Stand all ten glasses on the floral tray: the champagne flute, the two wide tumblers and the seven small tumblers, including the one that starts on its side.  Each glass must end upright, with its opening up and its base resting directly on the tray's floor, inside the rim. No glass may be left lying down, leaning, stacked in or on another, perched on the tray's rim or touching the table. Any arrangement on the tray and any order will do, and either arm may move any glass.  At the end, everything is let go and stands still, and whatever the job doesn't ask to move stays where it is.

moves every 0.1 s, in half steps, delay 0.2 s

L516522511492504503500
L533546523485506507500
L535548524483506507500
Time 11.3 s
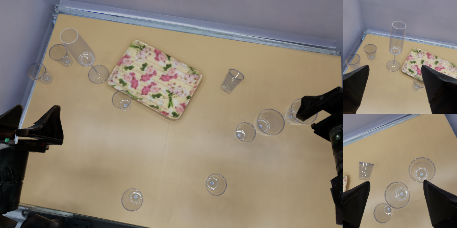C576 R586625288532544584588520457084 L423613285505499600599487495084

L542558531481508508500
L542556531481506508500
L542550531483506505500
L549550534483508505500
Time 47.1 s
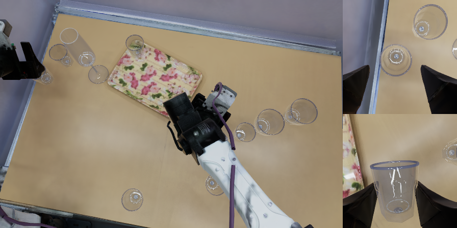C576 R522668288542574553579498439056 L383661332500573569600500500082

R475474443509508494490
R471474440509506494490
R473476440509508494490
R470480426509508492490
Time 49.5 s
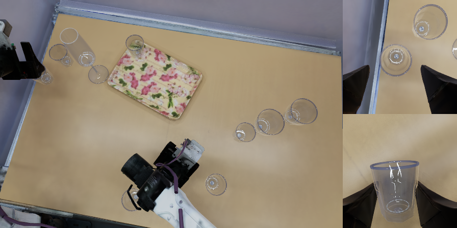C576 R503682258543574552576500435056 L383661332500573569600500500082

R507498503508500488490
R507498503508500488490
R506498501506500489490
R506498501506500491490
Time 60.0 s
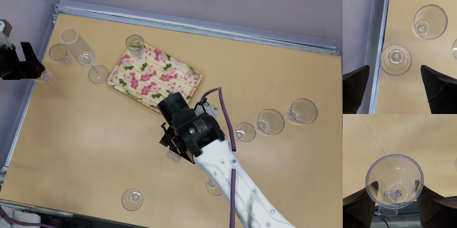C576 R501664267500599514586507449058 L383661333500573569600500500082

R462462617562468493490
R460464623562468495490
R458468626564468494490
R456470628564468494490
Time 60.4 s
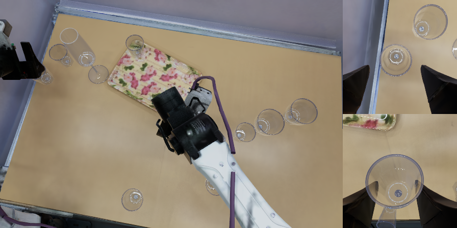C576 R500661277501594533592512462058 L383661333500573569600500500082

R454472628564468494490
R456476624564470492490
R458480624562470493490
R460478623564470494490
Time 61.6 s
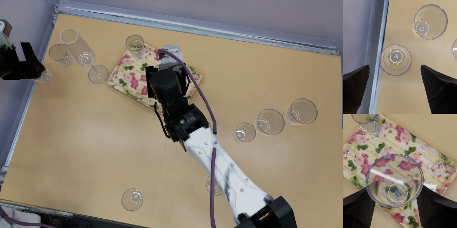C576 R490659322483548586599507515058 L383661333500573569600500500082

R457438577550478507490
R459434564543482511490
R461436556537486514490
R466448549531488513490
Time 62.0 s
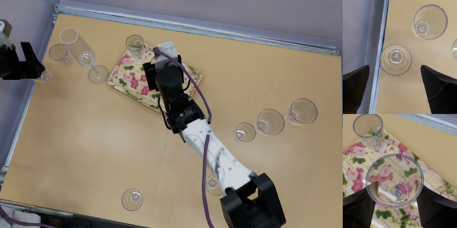C576 R487664332476537590597500526058 L383661333500573569600500500082

R473458542526490511490
R477460539524492510490
R476460535524492510490
R476456535525492512490
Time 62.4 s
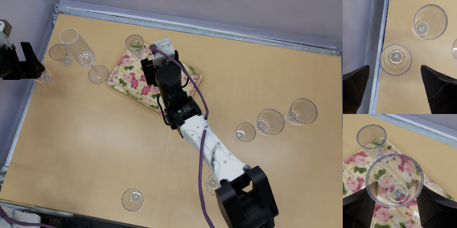C576 R485664337473531591596499529058 L383661333500573569600500500082

R476456535525492512490
R477454533525492512490
R479450528523494512490
R480446524523494512490
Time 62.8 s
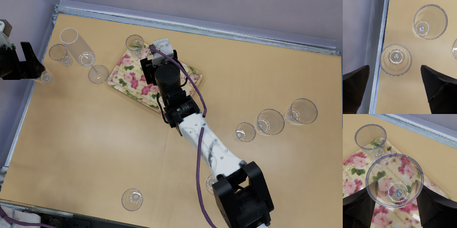C576 R484666339472530591595498530058 L383661333500573569600500500082

R480442522521494513490
R480440522521494513490
R481442520521494513490
R485450517518496511490
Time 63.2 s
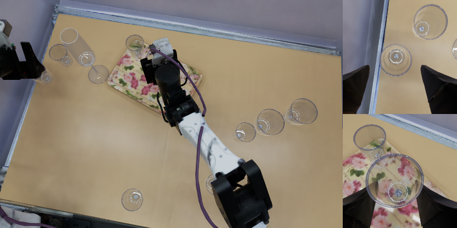C576 R484667340472529591595498530058 L383661333500573569600500500082

R490464512516496507490
R494478509509498504490
R497486505507500503490
R500496502
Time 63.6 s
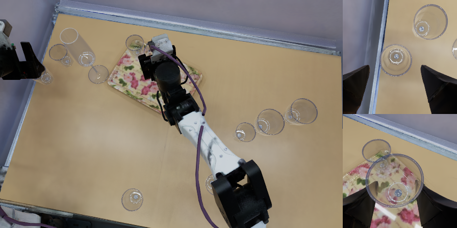C576 R482662341469522592595500532058 L383661333500573569600500500082

hold
R502506498
R502510498
R502510498
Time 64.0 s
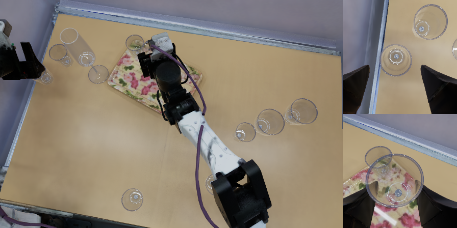C576 R482659342468518593595500532058 L383661333500573569600500500082

R502510498
R500510498
R499510496
R499510496
R500508498
R495532515496500499490
R491554530494500501490
R488558535492500501490
R492562532492500501490
R496544525494500501490
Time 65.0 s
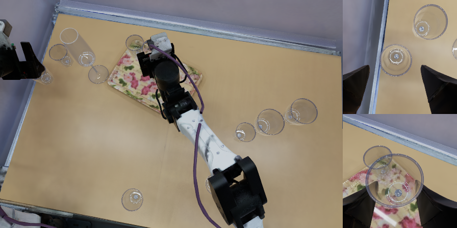C576 R480663345468519593595500532058 L383661333500573569600500500082

R497520527
R496508523
R497498517
R498500513
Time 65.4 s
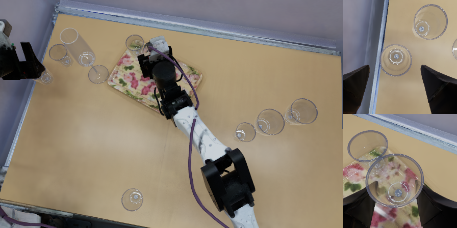C576 R480674349469522592595500532058 L383661333500573569600500500082

R498500509
R498500511
R498504509
R498504511
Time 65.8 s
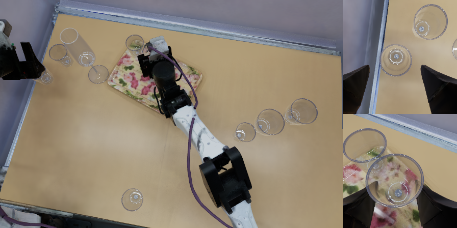C576 R479677350469522592595500532058 L383661333500573569600500500082

R498502511
R499498508
R501498506
R501498504
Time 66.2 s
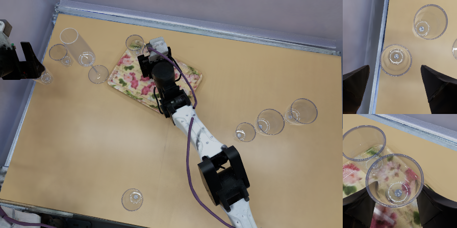C576 R479678351469522592595500532058 L383661333500573569600500500082

R501498504
R503498504
R501498504
hold
hold
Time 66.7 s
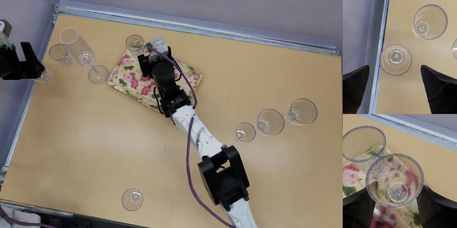C576 R479678351469522592595500532058 L383661333500573569600500500082

hold
hold
hold
R500498500500500500520
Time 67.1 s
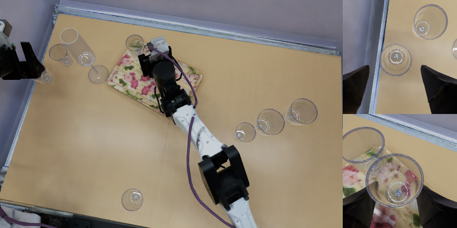C576 R479678351469521592595501532058 L383661333500573569600500500082

R500498500500500500520
R500498500500500500518
hold
hold
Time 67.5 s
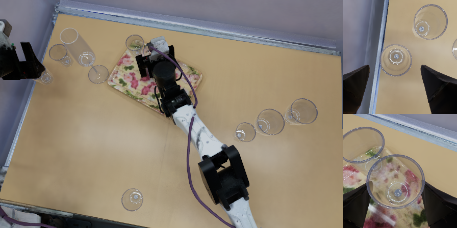C576 R479678351469521592595501532076 L383661333500573569600500500082

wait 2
R505492483
R510486466
R517464446
R517414440
R527372436507508505500
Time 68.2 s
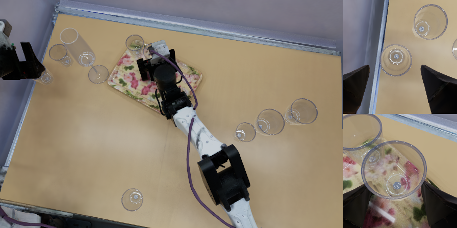C576 R480683348468525592595501532076 L383661333500573569600500500082

R532342439511514506500
R523356459514514508500
R538382461513518506500
R548426451507522505500
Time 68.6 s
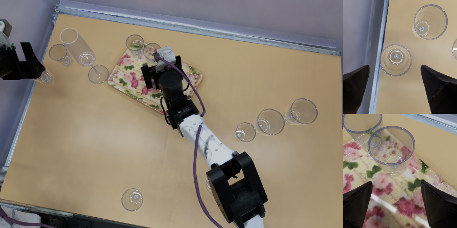C576 R486674339471528591595501530076 L383661333500573569600500500082

R565466431500526500500
R573470430500528500500
R573450434504530501500
R574436438509530504500
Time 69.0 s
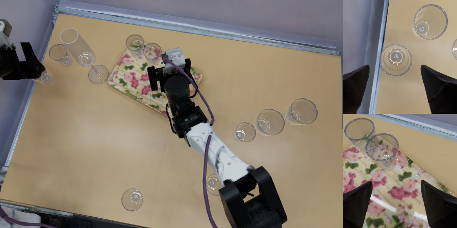C576 R493668332478528593597501522076 L383661333500573569600500500082

R576434439511530504500
R580444437511532504500
R582454436509532502500
R586464436507532503500
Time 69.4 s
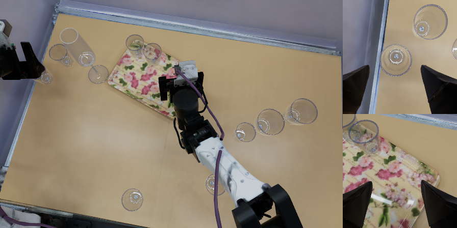C576 R503665322489530595599501511076 L383661333500573569600500500082

R590466435507532503500
R592466434507534503500
R594468436506534501500
R592470434504534501500
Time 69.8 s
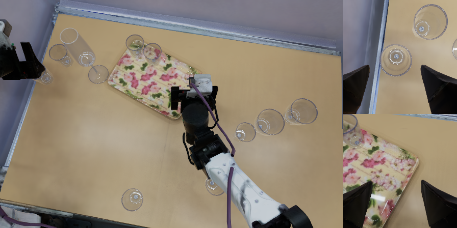C576 R513664313501531595600500499076 L383661333500573569600500500082

R593476432504534501500
R595480430502534500500
R595486428502534500500
R595492428500532498500
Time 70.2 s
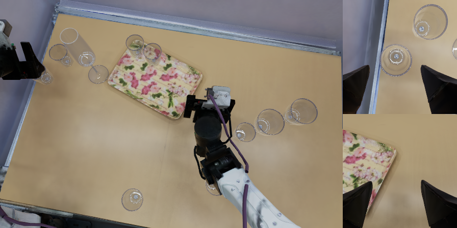C576 R523661305511530595599501488076 L383661333500573569600500500082

R596498424497532496500
R595502422495532497500
R590504425495532497500
R572506438495526497500
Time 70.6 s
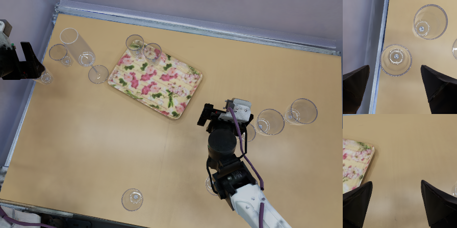C576 R537659296524530592597502474076 L383661333500573569600500500082

R563512444493522495500
R555514447493520495500
R553516448491518496500
R550512450493518495500
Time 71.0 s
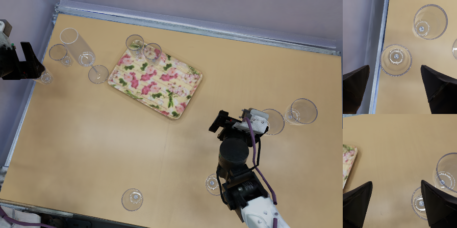C576 R545658290533530589593503465076 L383661333500573569600500500082

R545512455493516495500
R539514458493514495500
R538516461493514495500
R536514461493514495500
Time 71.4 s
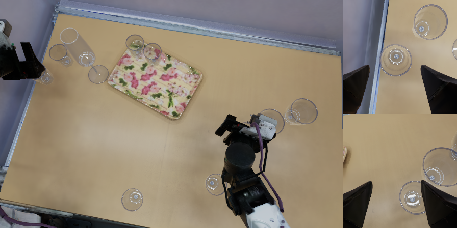C576 R550658286538531587592502460076 L383661333500573569600500500082

R536514461495512495500
R534512461495512495500
R530512466495510495500
R523510471495510495500
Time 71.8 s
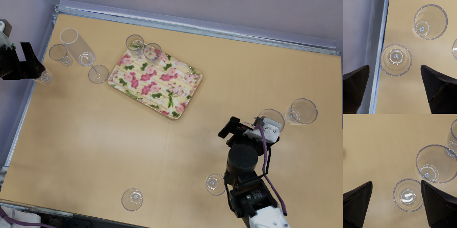C576 R552659284540532586590502457076 L383661333500573569600500500082

R520510474495508495500
R520512474495508495500
R518512474495508495500
R518512474495508495500
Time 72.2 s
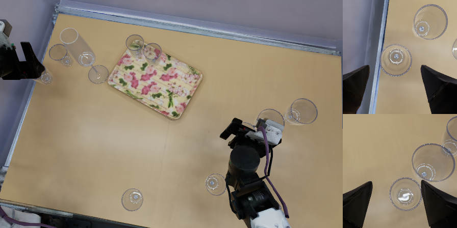C576 R553659283541532586590502456076 L383661333500573569600500500082

R516510479495506495500
R510506486497504496500
R505502493
hold
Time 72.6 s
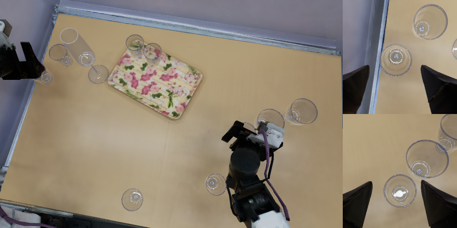C576 R555660281544532584589500454076 L383661333500573569600500500082

hold
hold
hold
R499516504500498500507
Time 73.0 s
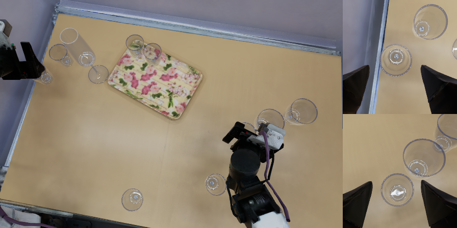C576 R556660280545532583588499453076 L383661333500573569600500500082

R501532508500498500507
R502546510500498500506
R501552514
R499546514
R495530515
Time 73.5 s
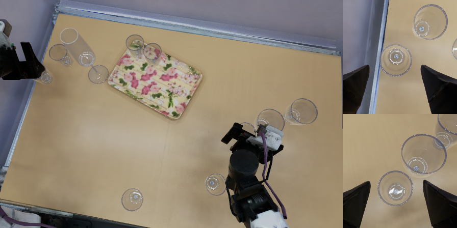C576 R557665279545533583588498452083 L383661333500573569600500500082

R495518517507498503500
R495516515507498503500
R496518513
R496522511
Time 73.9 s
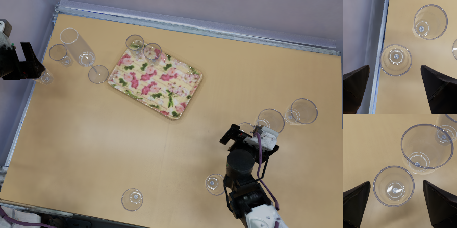C576 R557670280546534582588498452083 L383661333500573569600500500082

R498524511
R496520511
R498514511
R498508511
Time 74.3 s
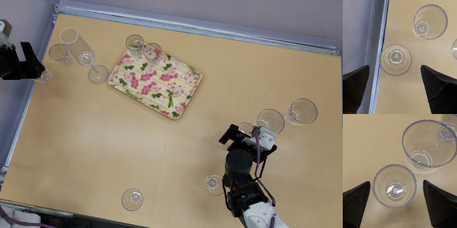C576 R557672280546533583588498452083 L383661333500573569600500500082

R498504509
R498506509
R497508507
R497508507
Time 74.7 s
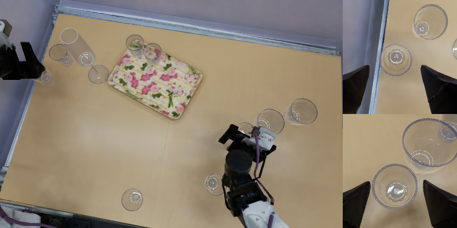C576 R557673280546533583588499452083 L383661333500573569600500500082

R497504505
R497500505
R496498503
hold
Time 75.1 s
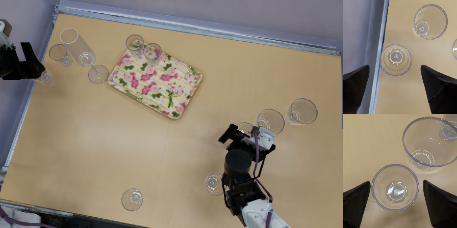C576 R557674281546532583588499452083 L383661333500573569600500500082

hold
hold
hold
hold
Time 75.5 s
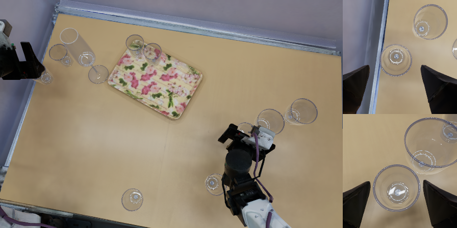C576 R556674281545532583588500453083 L383661333500573569600500500082

R500500500500500498462
R500500500500500498462
R500500500500500500472
R500500500500500500484
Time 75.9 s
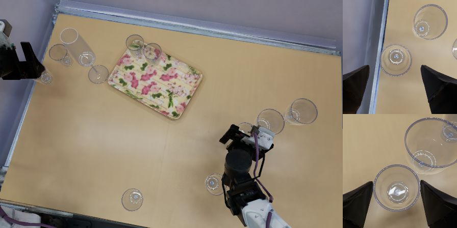C576 R556674281545532583588499453068 L383661333500573569600500500082

R500500500500500500484
R500500500500500500484
R500474500
R500448500
R498406498500496500490
R496368501502494502490
R467364528504482501490
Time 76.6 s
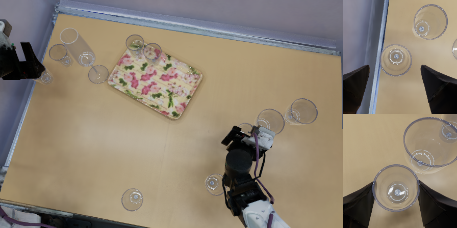C576 R557672280545534583588498453063 L383661333500573569600500500082

R442388547500472500490
R425440558491466498490
R417476558487464494490
R413492557487462496490
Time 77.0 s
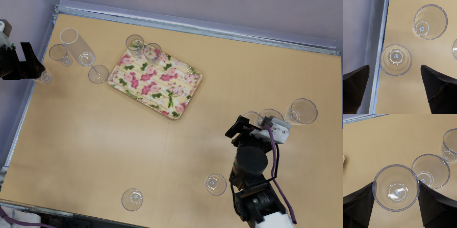C576 R553651286539528588591503459063 L383661333500573569600500500082

R411490559491464498490
R410478563498464498490
R409470568500466500490
R429474547502474500490
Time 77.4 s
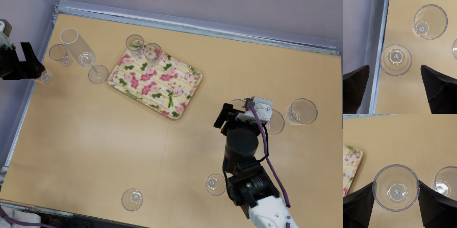C576 R543651294525533591596499473063 L383661333500573569600500500082

R429474547502474502490
R427476548502472502490
R416472562502468502490
R407470568502466502490
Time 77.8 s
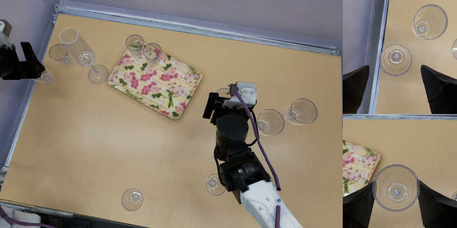C576 R535650301516533593599499484063 L383661333500573569600500500082

R404472566502464502490
R404472564502464502490
R426478542500472502490
R426478542500472500490
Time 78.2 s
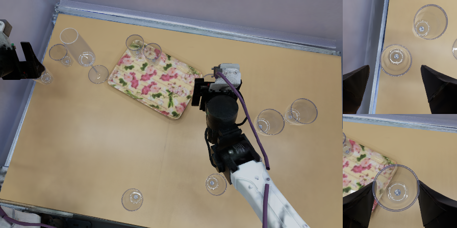C576 R523648313502533594600499498063 L383661333500573569600500500082

R425478544500472500490
R411472559502468502490
R406476562502466502490
R405482558500464502490
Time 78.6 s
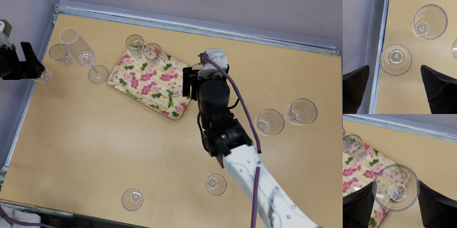C576 R515647321491534594600499510063 L383661333500573569600500500082

R412484551500466500490
R427484536500472500490
R442496527500478500490
R453502521500482502490
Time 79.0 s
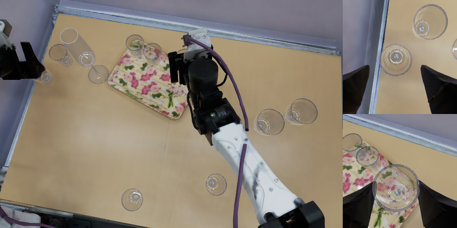C576 R505646331479533592598500522063 L383661333500573569600500500082

R459506520502486502490
R463506519502488502490
R468498516502492502490
R471486518505492503490
